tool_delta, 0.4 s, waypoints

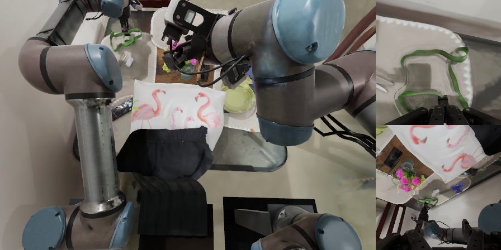R -25 344 345, -53 64 55, -73 0 -69, 64. L -317 711 814, -13 99 8, -14 -10 99, 2. Camera 760, 0 92 39, 100 0 0

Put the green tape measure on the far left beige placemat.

R500500500500500500501 L499500505500500500520
